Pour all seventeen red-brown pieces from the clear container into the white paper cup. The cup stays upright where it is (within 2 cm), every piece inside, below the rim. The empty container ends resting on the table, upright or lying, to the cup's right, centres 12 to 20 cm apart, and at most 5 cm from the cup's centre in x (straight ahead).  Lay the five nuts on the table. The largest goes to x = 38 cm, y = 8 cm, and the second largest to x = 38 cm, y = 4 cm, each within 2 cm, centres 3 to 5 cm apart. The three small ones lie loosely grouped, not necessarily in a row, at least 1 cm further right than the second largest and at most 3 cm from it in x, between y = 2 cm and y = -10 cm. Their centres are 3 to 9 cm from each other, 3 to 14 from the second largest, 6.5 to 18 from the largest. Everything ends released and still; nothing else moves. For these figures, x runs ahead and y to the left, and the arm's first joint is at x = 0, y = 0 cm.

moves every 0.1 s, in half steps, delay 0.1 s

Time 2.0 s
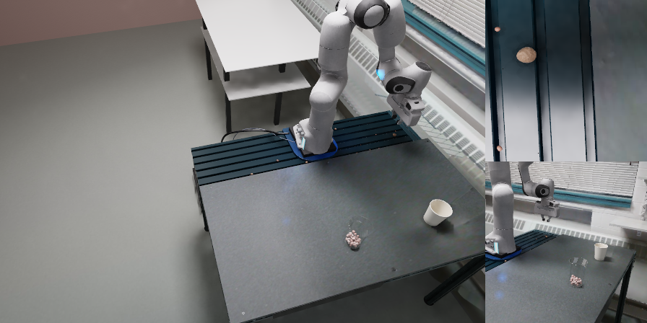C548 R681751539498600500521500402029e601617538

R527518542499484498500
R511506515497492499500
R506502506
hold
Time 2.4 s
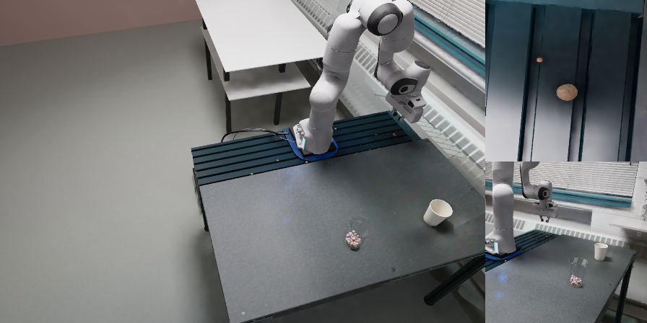C548 R687755549500600500534500406029e611619533

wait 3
R505518501
R511536503
R524570505
R534588506
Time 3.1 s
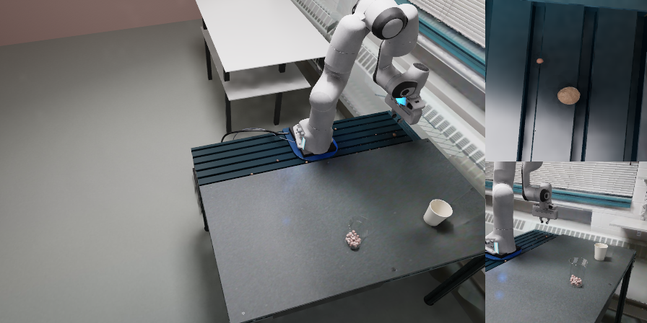C548 R688760550501600500535500406029e618622530

R538600510
R538600510
R532578507
R521562504
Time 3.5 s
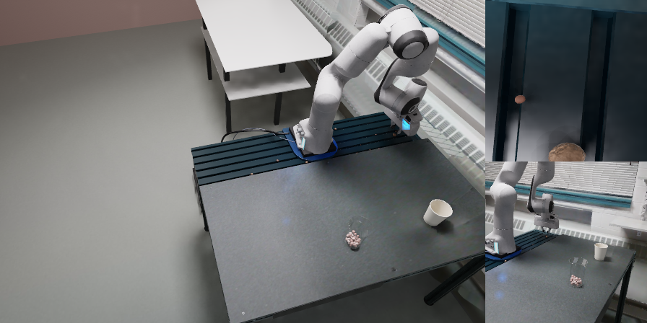C548 R694780552500600500534500406029e640634523

R512536500
R506528499
R504518500
R504514500
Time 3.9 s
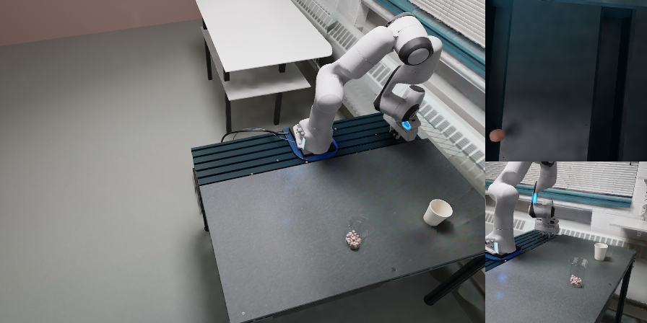C548 R696787552500600500534500406029e647640525

R503506501
hold
hold
hold
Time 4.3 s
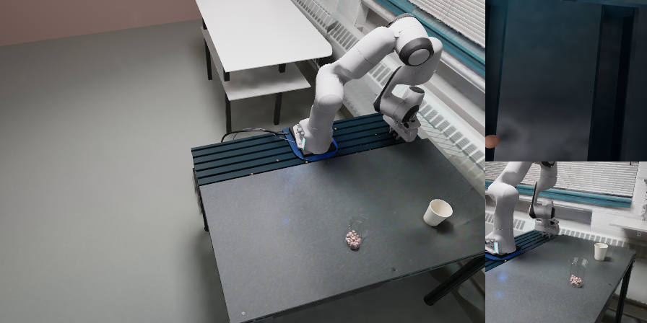C548 R696789552500600500535500406029e648641525

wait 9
R502504499501502502480
R502504499501502502480
R502504496500500500492
R502504496500500500493
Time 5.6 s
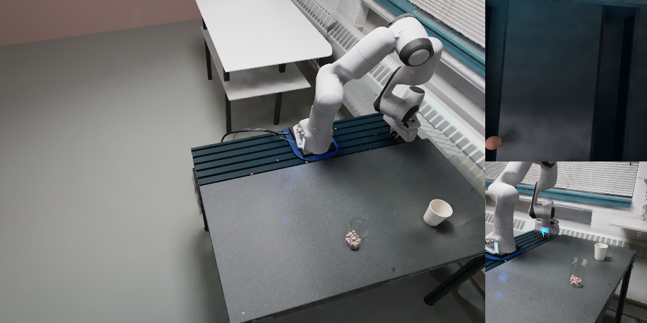C548 R696789552500600500534500406017e648642525

R502504496500500500493
R503504498500500500493
R503504498
R502504496
R502504496
R503504498
R503504498
R502504496
R502504496
R503504498
R503504498
R502504496
R502504496
R503504498
R503504498
R495486484500504500508
R487470473499508503500
R463458436499520503500
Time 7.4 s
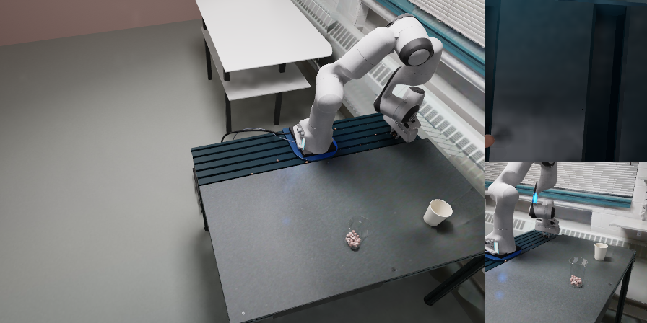C548 R696788552500600500533500406017e648641525

R442456413499530505500
R430468393500536504500
R430474388500536504500
R430482388500538504500
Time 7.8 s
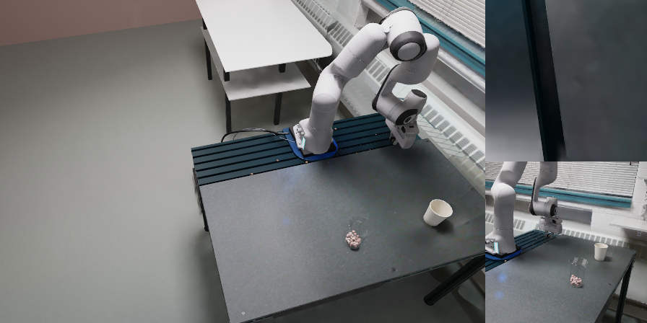C548 R686781534497600499512500401017e637633518

R429486386500538504500
R430490388502538503500
R429492386503538505500
R429494386501538506500
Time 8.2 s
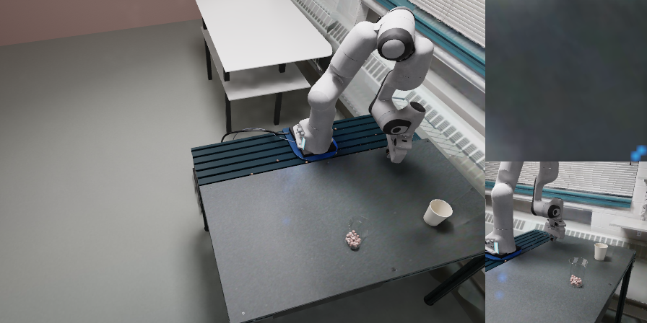C548 R670778507493600502479500402017e625628509

R430496388501538506500
R431500390502536503500
R429502386502536503500
R430506384503538505500
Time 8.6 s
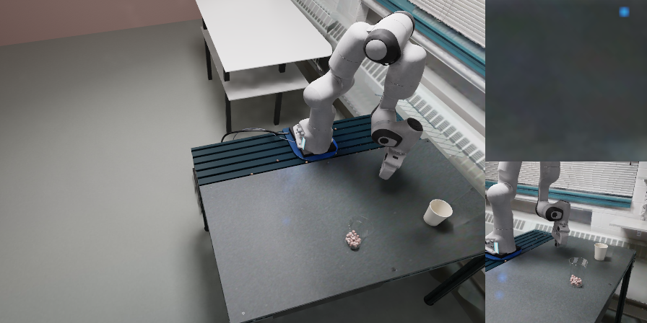C548 R657778486491599505455500411017e617626502

R435512385504538507500
R437518388505538504500
R436522391505536504500
R450524414504528502500
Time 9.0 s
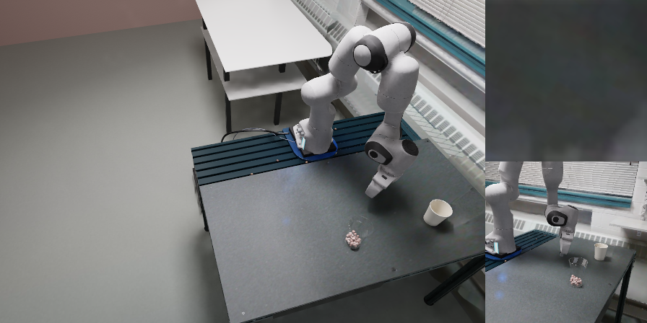C548 R640781458489599510428499431017e610630491

R464526431504522502500
R482524462503514501500
R486522476503508501500
R494516490
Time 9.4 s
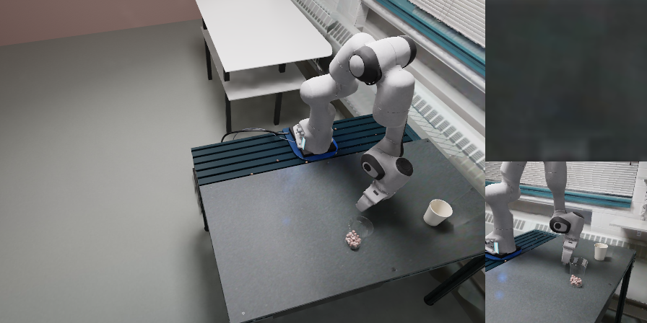C548 R633785446490599514419500442017e608634483

R499512494
R501506497
hold
hold
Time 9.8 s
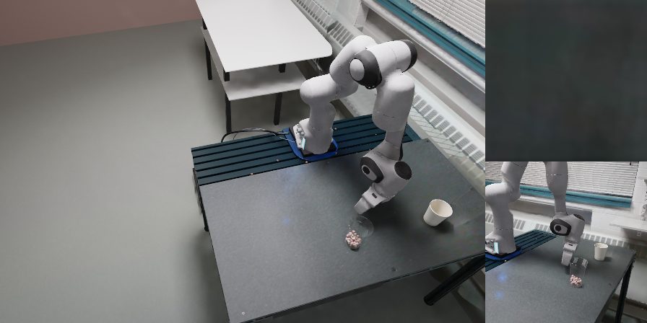C548 R632788445490598514418500443017e609636480

hold
R500500500500500500514
R500500500500500500513
R511482510500498500509
R500500500
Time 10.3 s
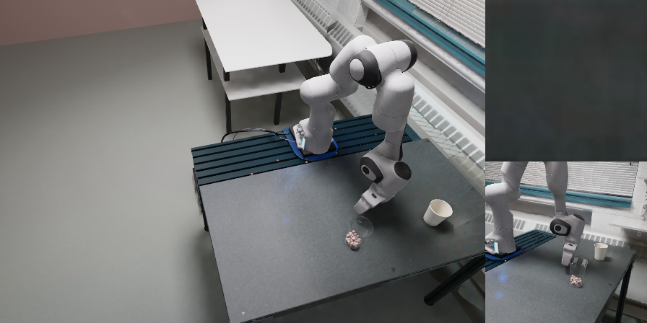C548 R632788444490598514418500442030e609636480

R500500500
R493508495
hold
R500504496
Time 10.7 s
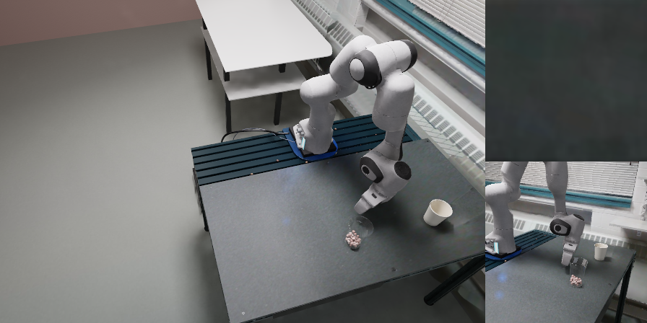C548 R631788444490598514419500442030e609636481

R500504496
R509486507500498500500
R517470518501496502500
R542452556505488504500
R558448587507482505500
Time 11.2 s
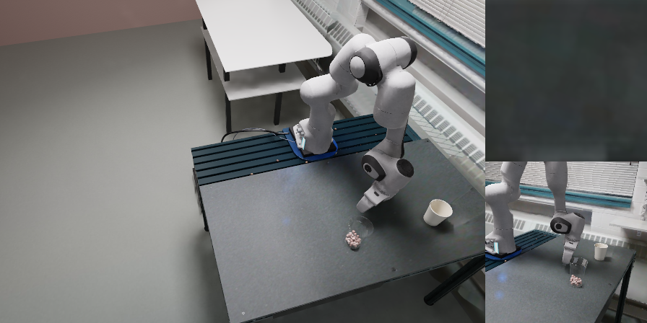C548 R634785447489598515421500439030e609634484

R567458614509478507500
R560466618507476508500
R548474625508476509500
R542474628508476509500
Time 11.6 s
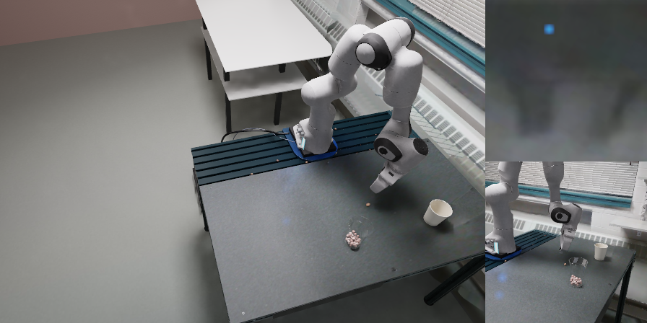C548 R647777470481597517433500426030e612627497

R528478632508476509500
R522480633506474510500
R507482635506474510500
R501482636504474511500
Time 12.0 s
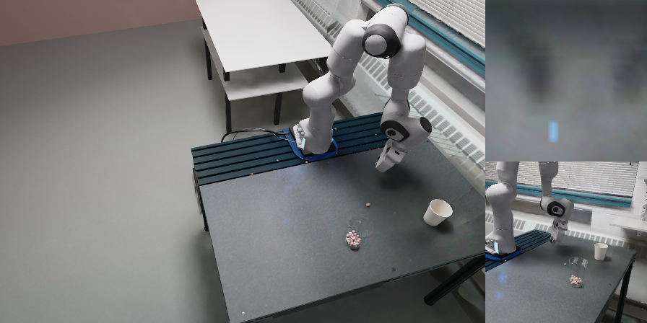C548 R653773498471594518449500414030e615623509

R485484634504474511500
R479486635504472511500
R466488631504470514500
R456488627504470514500
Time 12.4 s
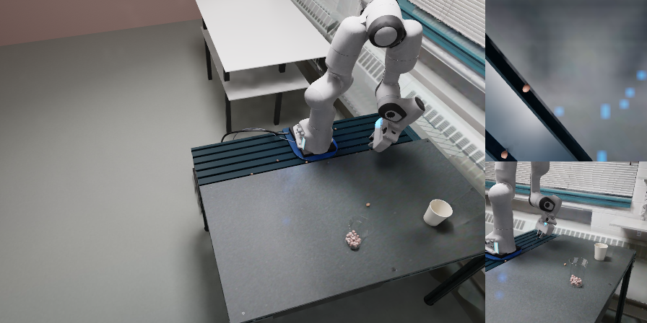C548 R650771527460590514469501405030e616621521

R443488621501470513500
R434488617501468513500
R425490602499468514500
R428492591499470514500
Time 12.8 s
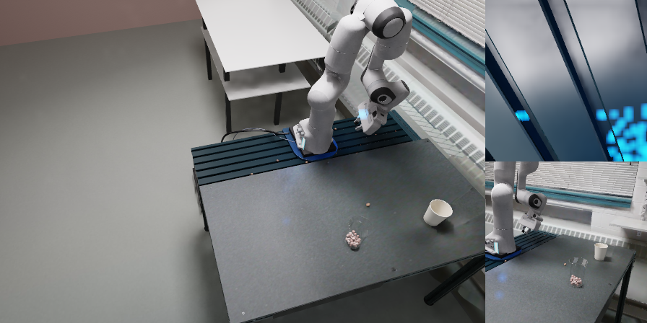C548 R640769550449586505490500400030e615620531

R444496558499478510500
R459498538500486507500
R482500513500496504500
R494500501
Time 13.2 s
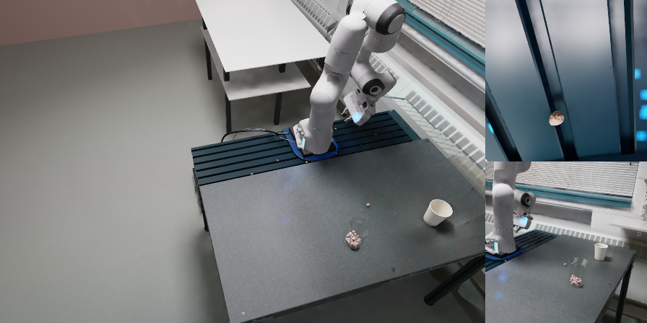C548 R628768564443582495508500400030e614620537

hold
hold
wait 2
R493512500500494496500
R486528499500488488500
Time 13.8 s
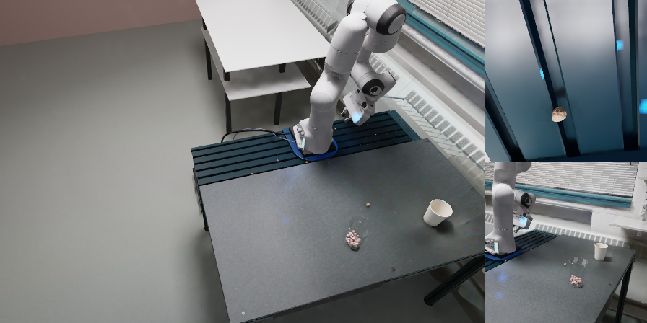C548 R627769564443582495509500400030e615620536

R473552502501484478500
R466568501505480474500
R470566501504484479500
R481558499501490486500
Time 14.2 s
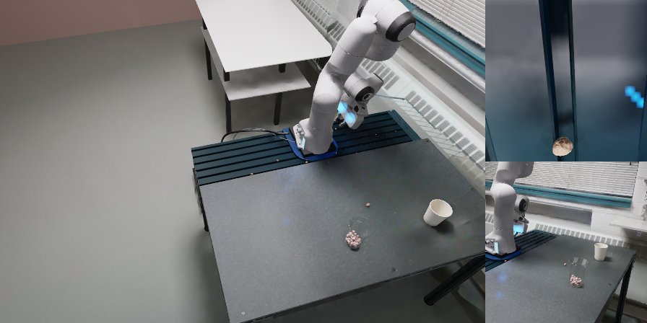C548 R622779565456589491522501402030e625625536

R501540497499494491500
R501528502
R502516499
R504512500
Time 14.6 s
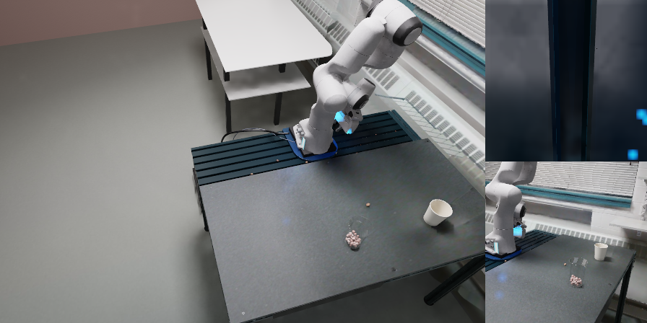C548 R620786565461591490525500403030e636631542

R501506502
hold
hold
hold
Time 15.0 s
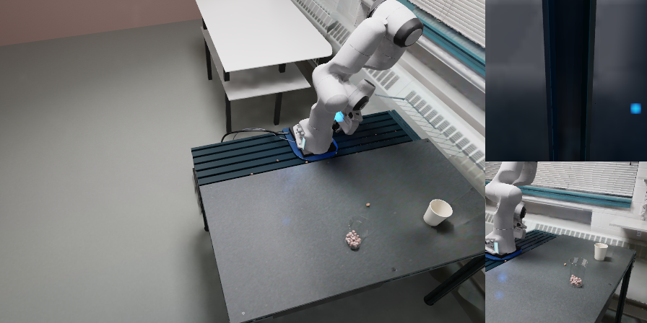C548 R620788565461591490525500403030e637633543

R500500500502500499477
R500500500500498500477
R499500498500500500492
hold
hold
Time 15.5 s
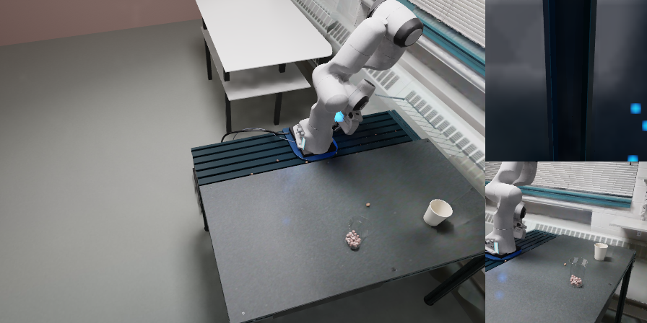C548 R620788565461591490525500403009e637632542

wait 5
R508484493500506500495
R517466485500512500495
R538458462498530501495
R553462444499544503508
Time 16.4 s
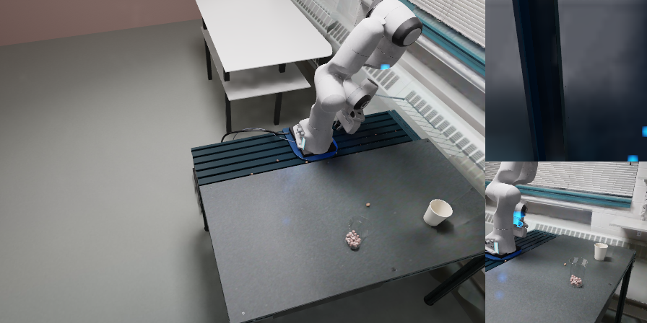C548 R624784562461592493517499401009e633629537

R561472425502550503500
R562476415501554502500
R555482403500554500500
R550486399502554499500
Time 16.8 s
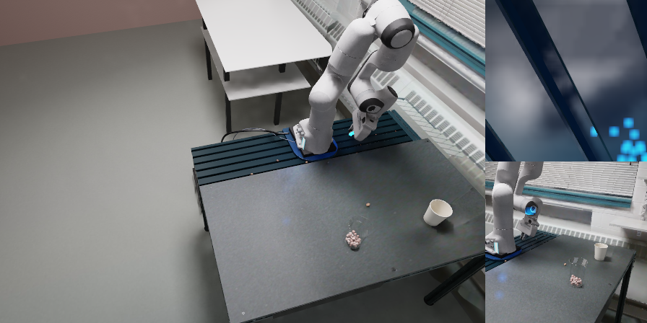C548 R635779548460591506482499402009e624624524

R540490386502554499500
R534492380500554500500
R521496377500552500500
R512498375501552502500
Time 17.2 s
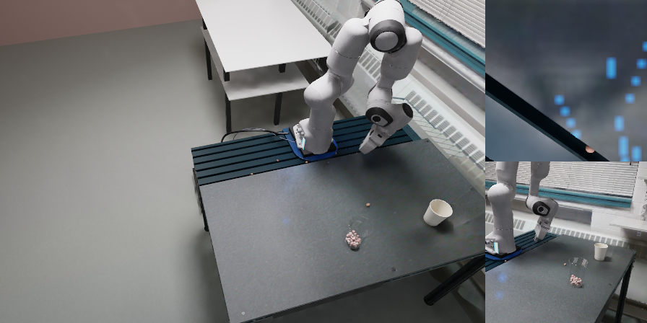C548 R644776524467592522443499418009e618622515

R496500375503550501500
R492502375503548501500
R479504378502548499500
R473504379502548499500
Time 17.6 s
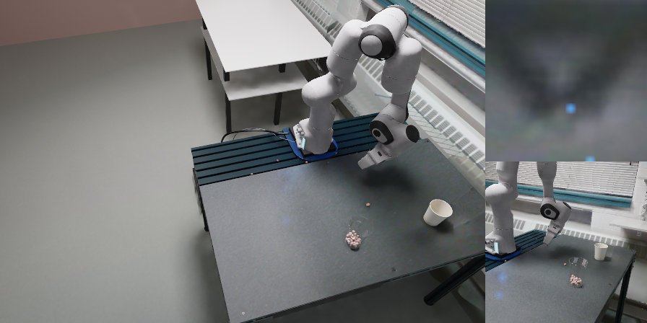C548 R643776494480592533414499449009e612624504

R459508383503546501500
R451508385503544501500
R443512390502544499500
R437514396502546499500
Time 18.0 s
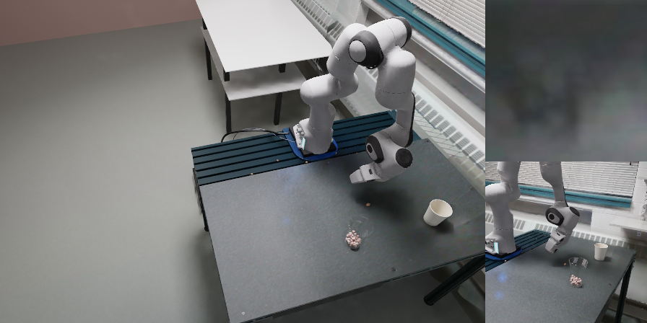C548 R633777469493592538401500483009e606627494

R428518405503544501500
R425522412502540499500
R438522434502532499500
R452522454502524499500
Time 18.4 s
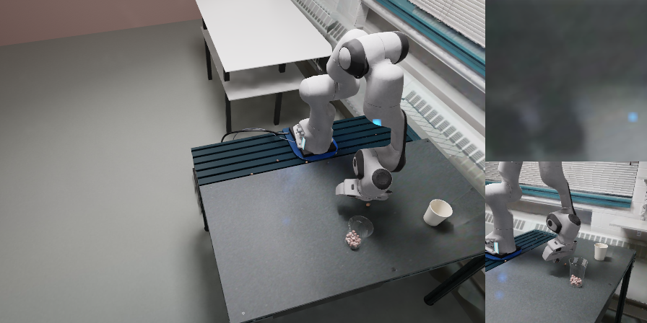C548 R617781449506592539401500515009e600631484

R476520475501514502500
R485518483500508500500
R493516492
R495514496
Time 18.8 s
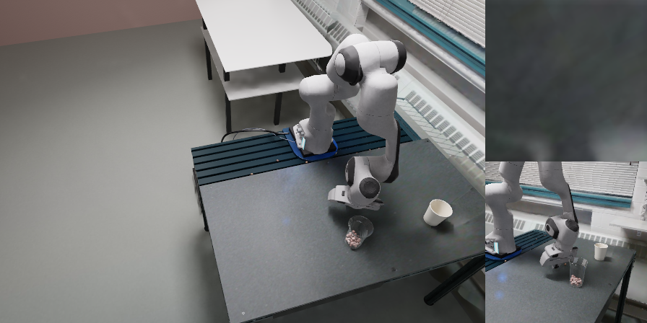C548 R611785444510592538403500525009e598635479

R501508497
R502504499
hold
hold
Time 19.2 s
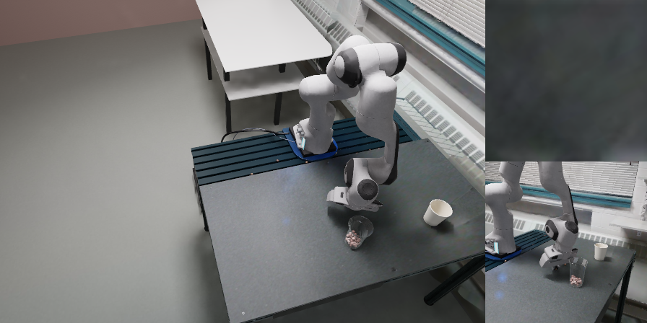C548 R611786444510592538403500525009e597636478

hold
R502500499500502500521
R502500499500502500521
R492482502500502500513
R483464507
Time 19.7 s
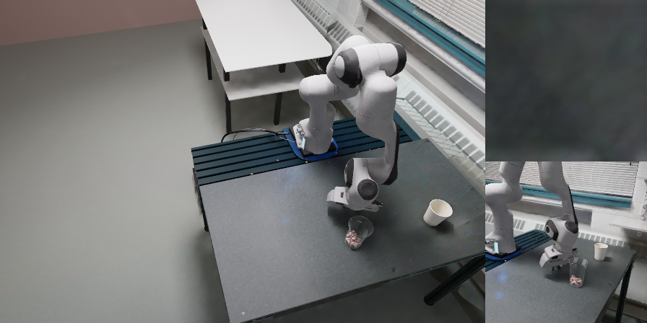C548 R611786443510592538403500526031e597635479

R444446523503502501500
R413442537504504500500
R388454554506506499500
R385464560505506497500
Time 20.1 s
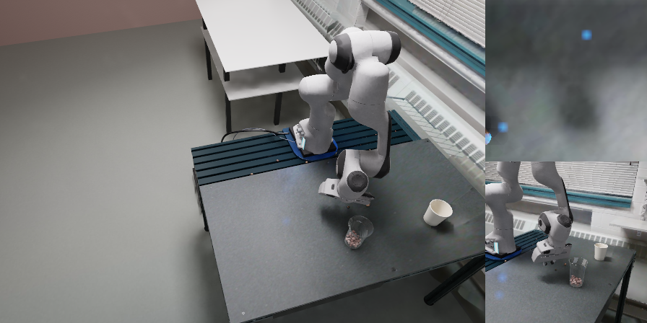C548 R601778447511591539404500528030e593629486

R388472570504504500500
R392476573504504500500
R398478583504506500500
R400480586505506497500
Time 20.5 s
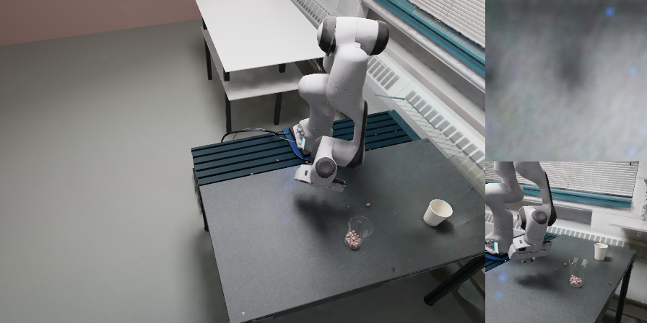C548 R578772461514590542405500532030e585623496

R404484593505506497500
R407484594506506499500
R415488601504506500500
R420488605503506498500
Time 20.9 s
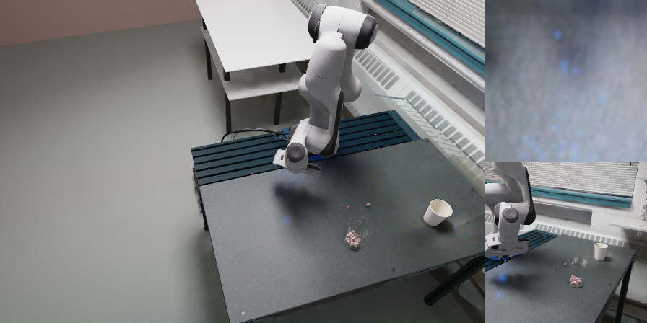C548 R555768482518587546407500537030e577620507

R432490602503506498500
R440492595505504497500
R463496568503502498500
R476498546502502499500
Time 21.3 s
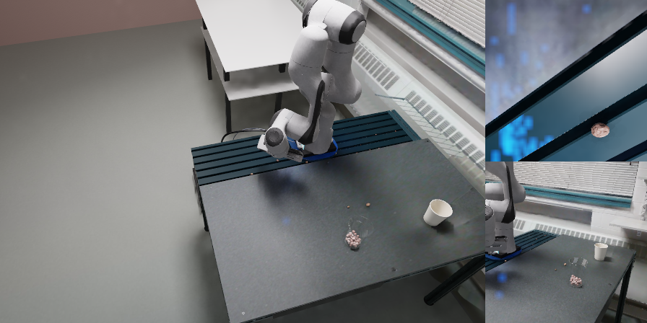C548 R541767502522585547409500541030e572619515

R492498518
R499498505
hold
hold
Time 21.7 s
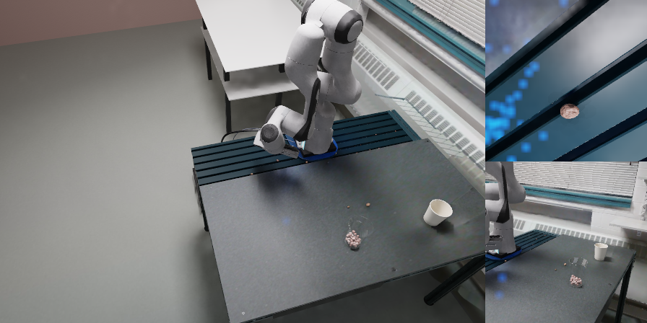C548 R539767506522585548409500542030e571619517

hold
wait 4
R503514505495506503500
R505530509488510507500
R509558520479516512500
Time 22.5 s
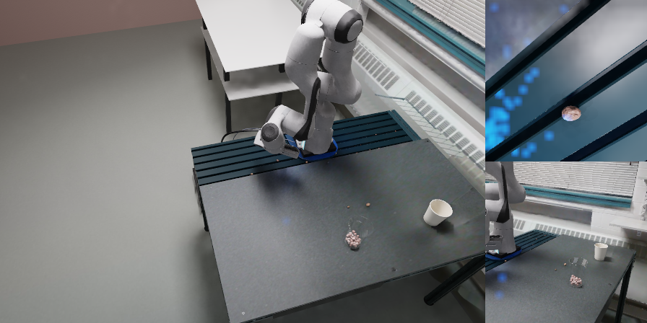C548 R539768506522587545410500544030e570619516

R511576526474522515500
R506576522478518513500
R504566514483510510500
R500544500491506505500
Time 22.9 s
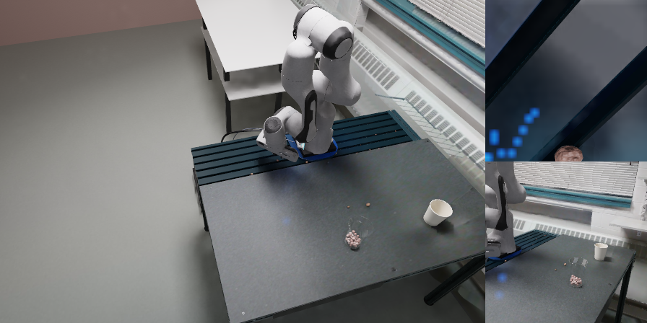C548 R541781511518594528417499555030e561625505

R501532502495504503500
R499518498
R499516498
R499508498
